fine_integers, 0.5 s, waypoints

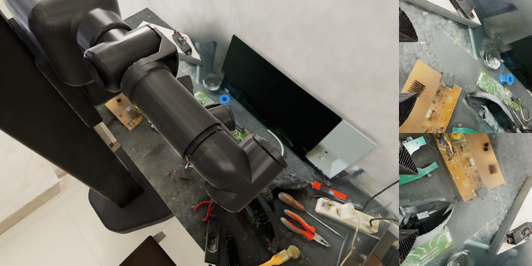R 187 -129 155, 26 63 -73, 93 -37 1, 73. L 212 259 173, 36 -61 -71, -86 -51 0, 68. Camera -115 -567 957, 30 35 -89, 75 -66 0
18700,-12870,15467,-21533,-14609,-8557,7328,21205,25924,17264,22579,-12874,9328,6842

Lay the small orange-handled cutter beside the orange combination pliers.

9465,-28694,7533,-25180,-13299,-6190,7422,21191,25915,17262,22593,-12871,9326,6844
